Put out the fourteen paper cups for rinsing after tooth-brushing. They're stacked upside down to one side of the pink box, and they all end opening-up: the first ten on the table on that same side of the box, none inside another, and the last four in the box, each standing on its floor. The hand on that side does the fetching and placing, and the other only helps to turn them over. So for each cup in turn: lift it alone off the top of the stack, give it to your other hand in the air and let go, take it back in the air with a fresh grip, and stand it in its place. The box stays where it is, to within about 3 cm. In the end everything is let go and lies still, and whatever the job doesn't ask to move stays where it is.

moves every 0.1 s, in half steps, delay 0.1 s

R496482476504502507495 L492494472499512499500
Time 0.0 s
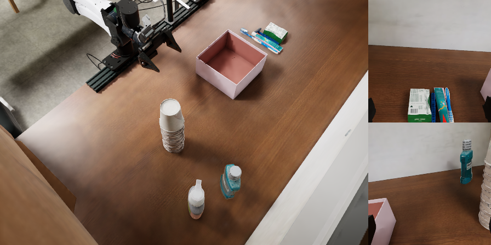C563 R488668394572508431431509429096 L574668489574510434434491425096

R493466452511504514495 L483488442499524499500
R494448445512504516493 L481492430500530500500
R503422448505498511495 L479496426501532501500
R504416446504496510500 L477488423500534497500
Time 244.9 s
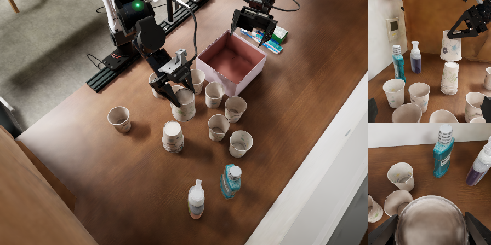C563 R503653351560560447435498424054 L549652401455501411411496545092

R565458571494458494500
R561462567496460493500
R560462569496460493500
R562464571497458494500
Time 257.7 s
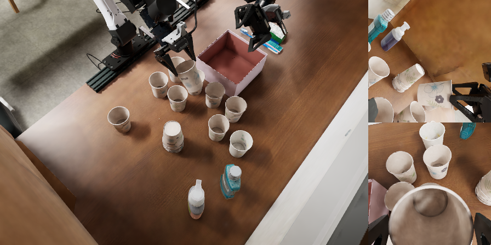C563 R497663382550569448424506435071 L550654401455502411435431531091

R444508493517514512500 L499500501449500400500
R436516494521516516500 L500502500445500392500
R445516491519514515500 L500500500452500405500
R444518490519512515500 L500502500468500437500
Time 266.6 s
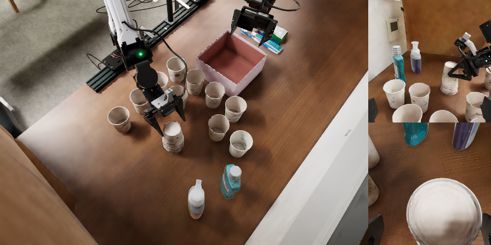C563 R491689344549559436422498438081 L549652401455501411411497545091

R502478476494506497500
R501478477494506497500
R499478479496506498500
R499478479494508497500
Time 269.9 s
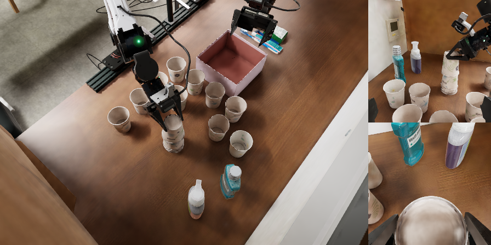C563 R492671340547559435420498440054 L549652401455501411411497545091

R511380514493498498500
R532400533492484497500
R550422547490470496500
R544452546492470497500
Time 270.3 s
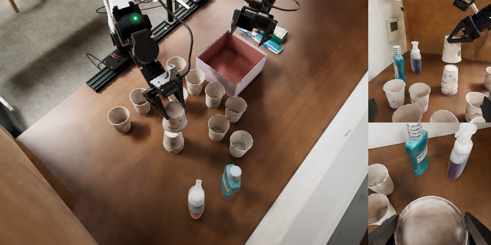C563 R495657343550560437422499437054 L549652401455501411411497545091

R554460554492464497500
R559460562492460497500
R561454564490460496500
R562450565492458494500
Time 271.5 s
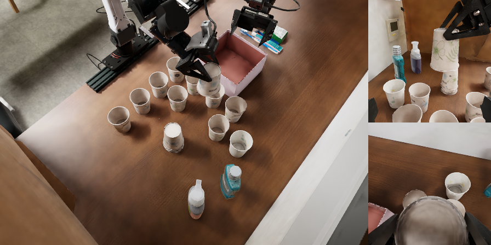C563 R522647369576558472467499406054 L549652401455501411411497545091

R559478565497458497500
R563476570497456497500
R559476565496458496500
R558478569497458494500
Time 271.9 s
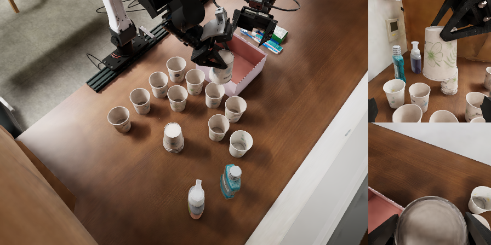C563 R532644377580558488486499401054 L549652401455501411411497545091

R556480574497458494500
R549482569499462496500
R545486570499474496500
R541488569496484496500
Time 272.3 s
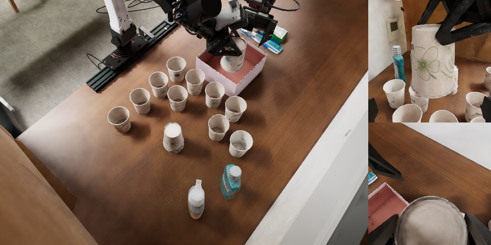C563 R540642387581558501502499400054 L549652401455501411411497545091

R538490566497490497500
R520494539
R513496529
R512494524
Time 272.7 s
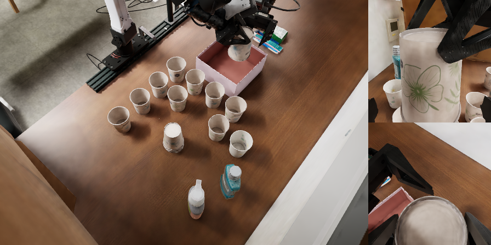C563 R545642395581558505507498400054 L549652401455501411411497545091

R513494531
R509496527
R506496524
R504498521
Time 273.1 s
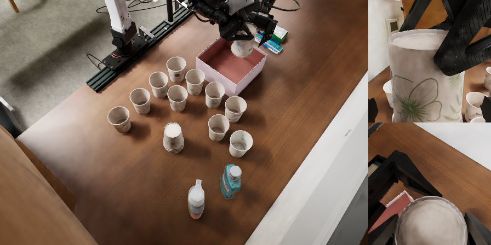C563 R548641399581558505507498400054 L549652401455501411411497545091

R504498521
R504498521
R501500521
R498500516
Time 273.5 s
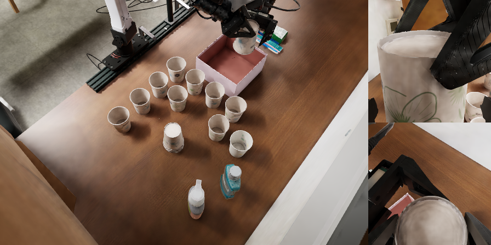C563 R549641401581558504507498400054 L549652401455501411411497545091

R497500511
R494500508
R494500508
R494500508
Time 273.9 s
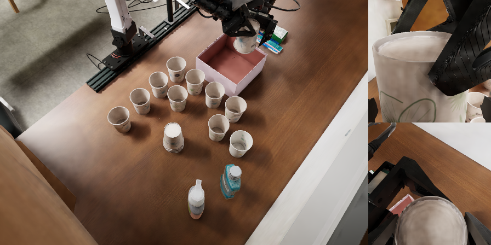C563 R549641402581558504506498400054 L549652401455501411411497545091

R494500508
R493500510
R496498507
R497498503
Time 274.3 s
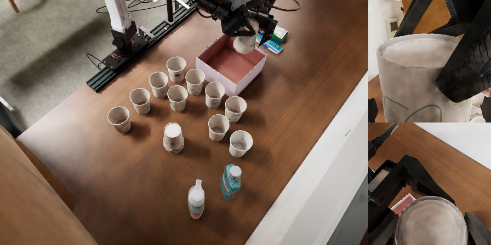C563 R549641403582558504507498400054 L549652401455501411411497545091

R499500501
hold
hold
hold
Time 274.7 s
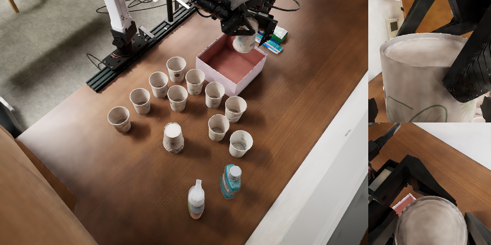C563 R549641403582557504507498400054 L549652401455501411411497545091

hold
L500500500500500500495
L500500500500500500495
L500500500500500500490
L500500500500500500490
L500500500500500500490
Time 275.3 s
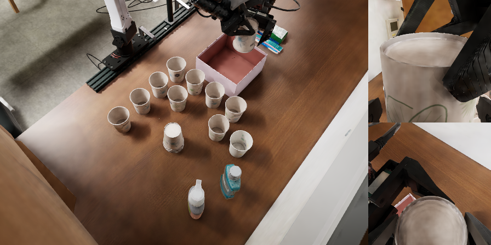C563 R549641403582557504507498400054 L549652401455501411411497545079

L500500500500500500490
L500500500500500500490
L500500500500500500490
L500500500500500500490
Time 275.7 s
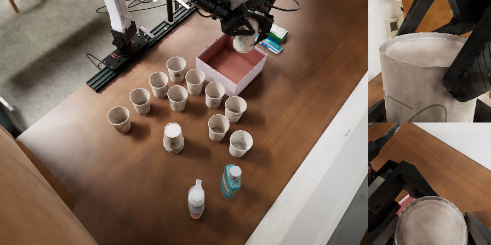C563 R549641403582557504507498400054 L549652401455501411411496545067

L500500500500500500490
L501500501500500500495
R500500500500500500539 L500500500500500500495
R500498500500500500539 L500500500500500500495
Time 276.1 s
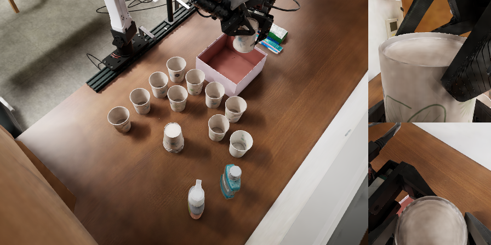C563 R549641403582557504507498400063 L549652401455501411411496545066

R475482499500500500520 L500500500500500500505
R451464497
R448458497
R446458496496504490500
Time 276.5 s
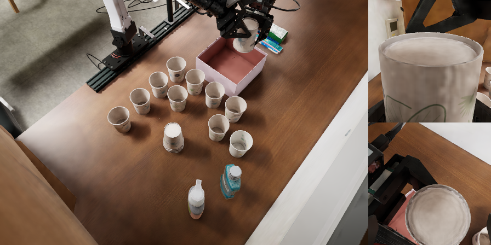C563 R544639404581558504506499400092 L549652401455501411411496545066

R448470500496506487500
R457496505495514480500 L500500500522500543500
R473512504495522472500 L500502500543500583500
R482536504499530473500 L500500500561500616500
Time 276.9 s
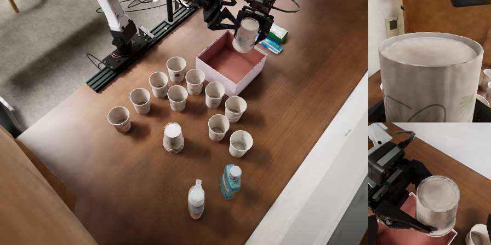C563 R536633405590544496500492400092 L549652401455501411412480544066

R486550505502534476500 L500500500567500632500
R486554502503538477500 L500500500571500639500
R486552497503540477500 L500498500574498645500
R485552493502542476500 L500498500575498646500
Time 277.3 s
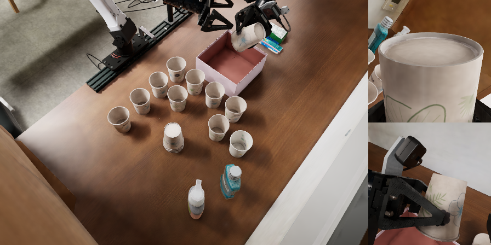C563 R534639410595526484486491401092 L550654401455502411447419525066

R485550490501544475500 L500498500574498648500
R483552488501544477500 L503496500573498646500
R485552484501546477500 L503496500574498648500
R504548472500542483500 L501496501552498605500
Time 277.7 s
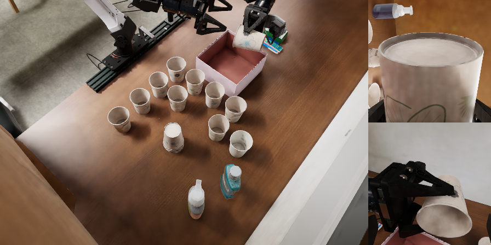C563 R532643413595504469469494405092 L549656401455503411515402489066

R521552461502536493500 L500496500531498564500
R522548462503526503500 L500496500513498531500
R522536468503518506500 L501496501505498514500
R523520475501510504500 L503496500503498506500
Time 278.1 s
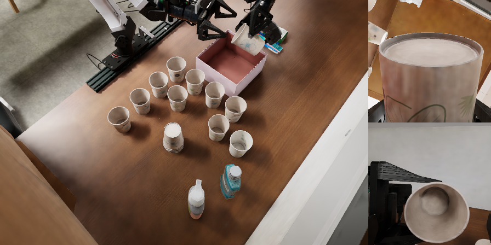C563 R535648410590499457457496410092 L549656401455503411541412476066

R527514477501506504500 L501496501
R527500479
R529486478
R526484478499504496500
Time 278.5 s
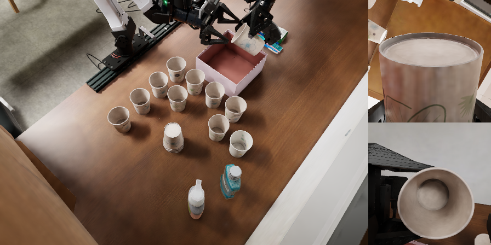C563 R538652409590503456456495410092 L549656401455503411542412476066

R526488478
R526490481
R525490482
R520488486
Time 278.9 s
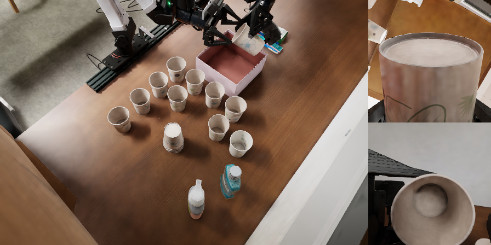C563 R540652407589502455455495411092 L549656401455503411542412476066

R516488488
R514488489 L500496500
R514488489 L500494500
R513488488 L500494500
R513490488 L500494500
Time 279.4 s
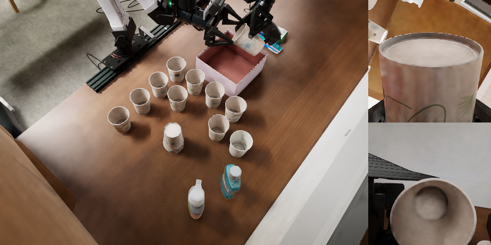C563 R541651407589502455455496411092 L549657401455503411542413476066

R509492492 L500494500
R507496496 L500494500
R503498497 L500494500
L500494500
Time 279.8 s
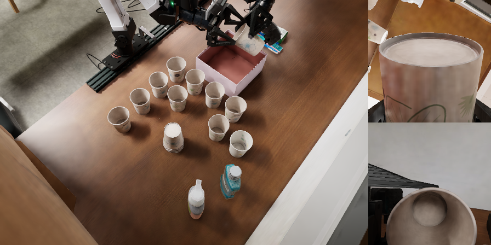C563 R542650406589501454455496411092 L549657401455503411542412476066

L500494500
L500496500
hold
hold
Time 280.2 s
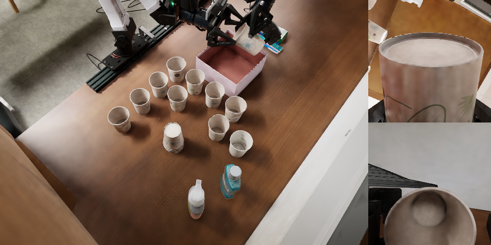C563 R542650406589501454454496411092 L549656401455503411541412476066

hold
R500500500500500500495
R500500500500500500495
R500500500500500500490
R500500500500500500490
R500500500500500500490
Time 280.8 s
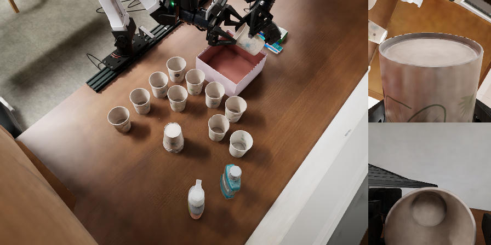C563 R542650406589501454454496411079 L549656401455503411541412476066

R500500500500500500490
R500500500500500500490
R500500500500502500490
R499500499500502500490
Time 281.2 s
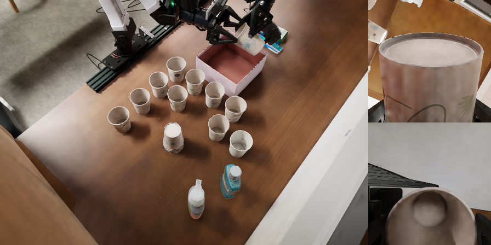C563 R542650406589501455455496411071 L549656401455503411541412476066

R500500500500502500495
R500500500500500500495 L500498500499500501526
R500500500500500500495 L500498500499500501526
R500498500500500500505 L513500526500500500515
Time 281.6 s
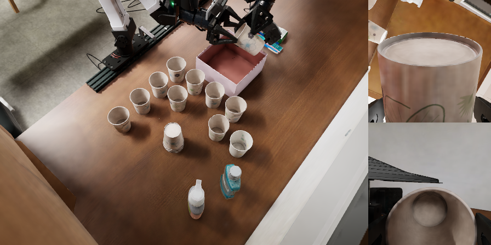C563 R542650406589501455455496411071 L549656401455503411541412477091

L527502554
L532502563
L536504570
L532508574
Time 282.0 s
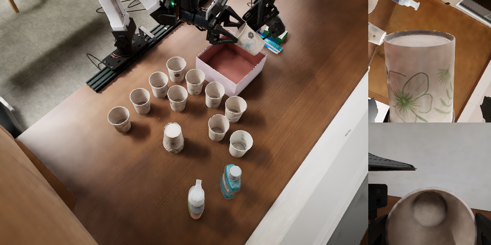C563 R542650406589501455455496411071 L553654408457502410542412478091

L527512569501506501500
R504506504501498510500 L537508565501500501500
R510510510504494518500 L547506561501492501500
R511506514505490523500 L558504561501486501500
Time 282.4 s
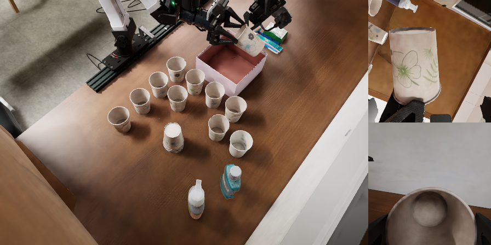C563 R543653406589509455455493411071 L562654419460502408542412480091

R511492517504488518500 L562502560501482501500
R511484520504486516500 L565502557503482503500
R512488522505486517500 L564502555503482503500
R514492523507484519500 L566506555504482504500
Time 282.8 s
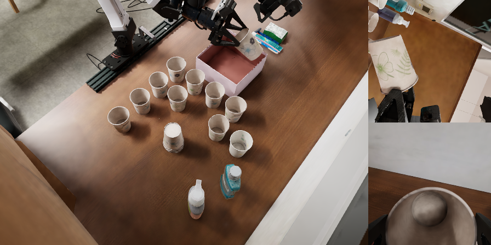C563 R545655407588523458460490409071 L573651426471501404543411486091

R514492523507484519500 L566508555506482506500
R516494523505484517500 L565510554506480506500
R516498523505484520500 L565508554503480506500
R518508525505484523500 L565506554501480504500
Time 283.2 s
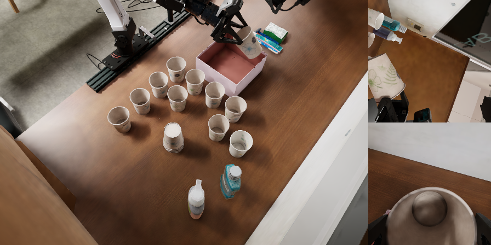C563 R546655409586536465466489407071 L585649435483501401545411491091

R519514523506484524500 L568508554503480506500
R518514522506484524500 L568504554503480506500
R519514523506484524500 L568500554503480506500
R519512523506484524500 L569494553500480503500
